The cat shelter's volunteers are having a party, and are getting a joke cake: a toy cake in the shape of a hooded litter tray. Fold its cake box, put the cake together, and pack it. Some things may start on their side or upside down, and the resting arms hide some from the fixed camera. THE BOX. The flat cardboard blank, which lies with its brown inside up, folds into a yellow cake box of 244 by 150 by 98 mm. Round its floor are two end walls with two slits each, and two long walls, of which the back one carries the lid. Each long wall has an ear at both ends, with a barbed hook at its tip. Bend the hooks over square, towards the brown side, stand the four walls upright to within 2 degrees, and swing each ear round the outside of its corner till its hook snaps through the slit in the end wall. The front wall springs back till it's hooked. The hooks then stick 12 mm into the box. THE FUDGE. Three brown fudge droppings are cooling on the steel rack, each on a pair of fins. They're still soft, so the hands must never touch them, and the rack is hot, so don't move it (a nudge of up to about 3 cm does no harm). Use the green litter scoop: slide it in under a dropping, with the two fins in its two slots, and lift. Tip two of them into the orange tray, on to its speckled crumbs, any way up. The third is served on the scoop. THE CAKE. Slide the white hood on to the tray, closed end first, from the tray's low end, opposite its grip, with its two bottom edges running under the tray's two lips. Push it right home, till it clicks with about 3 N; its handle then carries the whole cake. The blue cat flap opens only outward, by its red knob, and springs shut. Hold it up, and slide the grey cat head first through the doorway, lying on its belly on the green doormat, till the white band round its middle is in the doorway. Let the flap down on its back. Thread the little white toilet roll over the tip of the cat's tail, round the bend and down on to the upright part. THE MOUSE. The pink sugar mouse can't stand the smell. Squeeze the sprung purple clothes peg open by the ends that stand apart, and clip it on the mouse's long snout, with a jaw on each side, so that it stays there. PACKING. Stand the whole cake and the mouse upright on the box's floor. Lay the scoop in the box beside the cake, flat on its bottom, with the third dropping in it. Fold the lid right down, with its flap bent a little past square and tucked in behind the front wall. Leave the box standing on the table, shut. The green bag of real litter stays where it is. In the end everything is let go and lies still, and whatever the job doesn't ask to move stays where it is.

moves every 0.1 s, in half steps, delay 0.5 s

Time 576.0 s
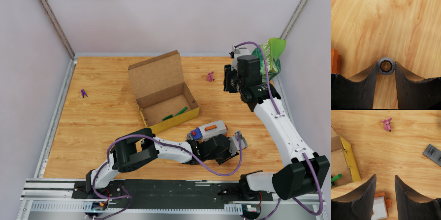C559 R561677388492558581600500509031 L569729331582552525529501404026

L435462508558508500490
L442462504560508500490
L448464503562508502490
L446468504562508504490
L447468507562506506490
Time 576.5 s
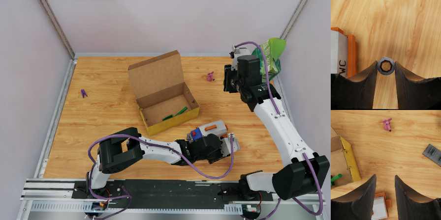C559 R561677388492558581600500509031 L557723331581551529525515404026

L449470509562504506490
L451470509562502506490
L453472507560502508490
L453474507559500510490
L455474507559500510490
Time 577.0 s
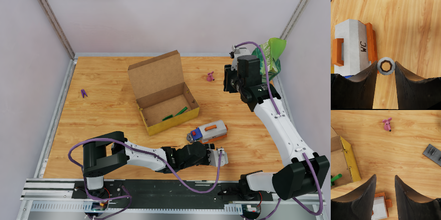C559 R561677388492558581600500509031 L545719331581544538515547413026

L455474507559498510490
L458478505559496512490
L460478505557496514490
L464478506557494514490
L472486506542494509490
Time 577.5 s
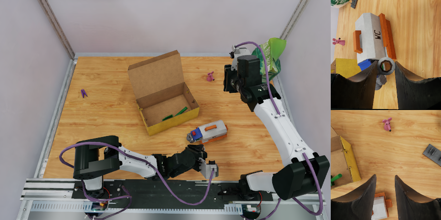C559 R561677388492558581600500509031 L536717331580537548505574433026

L474496506541494513490
L476508504543492517490
L482522501545492523490
L488532499546492525490
L492524501535492518490
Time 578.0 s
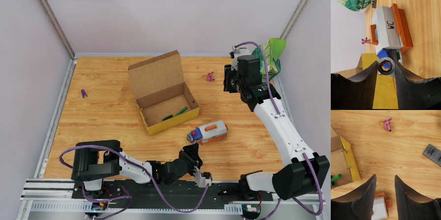C559 R561677388492558581600500509031 L531713332578527557496592461026

L496516504527492512490
L500508502522492507490
L502502500516494501490
L502504496510496501490
L498504496504498498490
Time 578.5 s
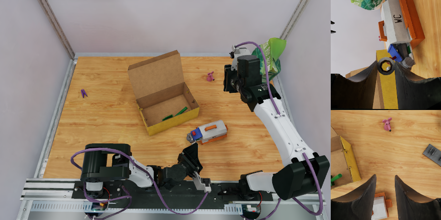C559 R561677388492558581600500509031 L530714332574521564486598485026

L498504498
L498506496
L498506496
L498506496
L498506496
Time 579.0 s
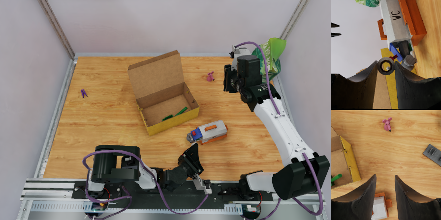C559 R561677388492558581600500509031 L530715333572518567479598496026

L498506496
L498508498
L498510498
L496508500
L496504500
L498504500
L498506500
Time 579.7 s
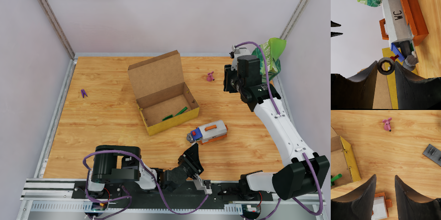C559 R561677388492558581600500509031 L530714332572517567481598496026

L498506500
L496506502
L496506504
L493508510498498498490
L493510516496498498490
L493510516
L491514517494498500490
L489516521494498500490
L491514519494498500490
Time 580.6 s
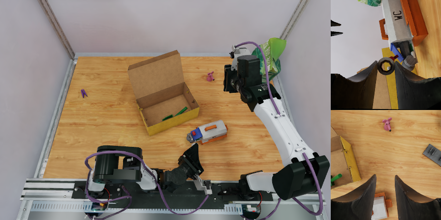C559 R561677388492558581600500509032 L530714332572516568482598496026

L491516517494498500490
L491516511492500499490
L493516510494500500490
L493516510494500500490
L493514508
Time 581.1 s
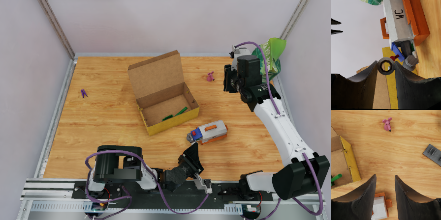C559 R561677388492558581600500509032 L530714334571515569483598496026

L493514508
L493514508
L493514508
L493514508
L493514508
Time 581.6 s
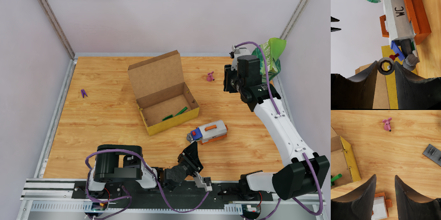C559 R561677388492558581600500509032 L529714335571515569484599495026

L494514506
L494514504
L496512500
L496510498
L496510500
L496508500
L496508500
L496508500
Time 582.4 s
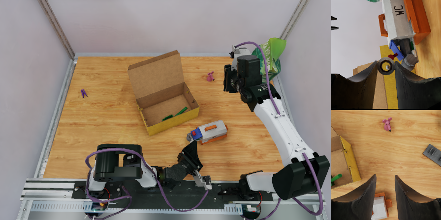C559 R561677388492558581600500509032 L529715336571516569485599493026

L496508500
L496508500
L496508500
L496508500
L498506500
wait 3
L500500502
L498500504
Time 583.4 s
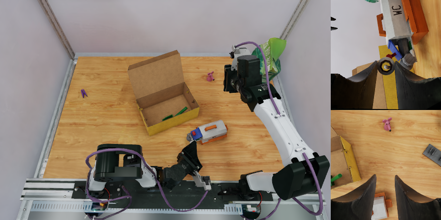C559 R561677388492558581600500509032 L529716336571516569484598493026

L497500510
L497500512
L497500516
L497498516
L497498516498502500490
L497496516
L495496516
L495496516
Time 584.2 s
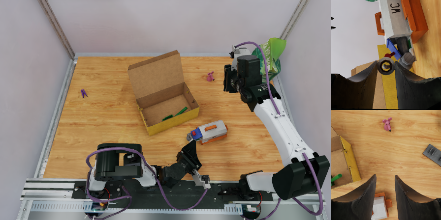C559 R561677388492558581600500509032 L528716337570517569484598492026

L495496512
L497496510
L498496506
L498496502
L498496500
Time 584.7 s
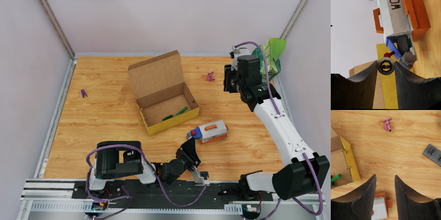C559 R561677388492558581600500509032 L527717340570517569484598491026

L498496500
L498496500
L498496500
L498496500
L498496500
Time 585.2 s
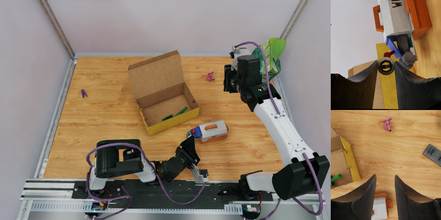C559 R561677388492558581600500509032 L527717342571517569485598491026

hold
L498496500
hold
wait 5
L502496502496500496490
L502496504494500496490
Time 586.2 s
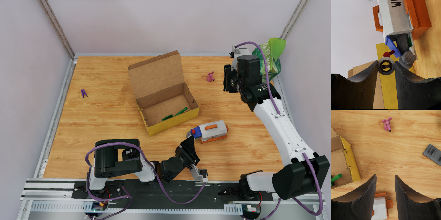C559 R561677388492558581600500509032 L527717342571518568484598491026

L499496508488502493490
L499496512483504491490
L499496514475506486490
L499498514471508486490
L501502508469506486490
L506504502469506486490
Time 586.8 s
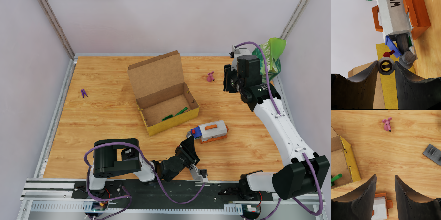C559 R561677388492558581600500509032 L527717342571519568483598490026

L508506499467506486490
L508506499467504486490
L508502501465502484490
L510502499465502486490
L512502501465500486490
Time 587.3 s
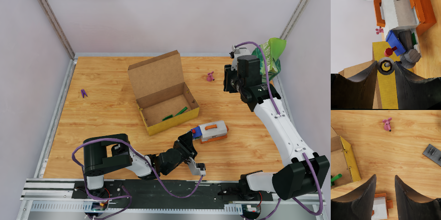C559 R561677388492558581600500509032 L525715346573524564487597479026

L512502501465500486490
L514502501465500486490
L514502501465500488490
L514502501465500488490
L514502501463500488490
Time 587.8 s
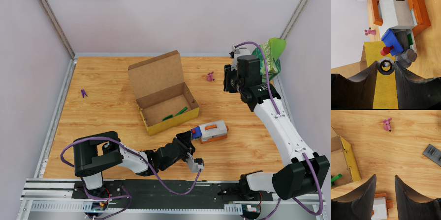C559 R561677388492558581600500509032 L524716347575530559492592462026

L512502501463500488490
L512502501463500488490
L512504499465500490490
L512504499465498490490
L512504499465498490490
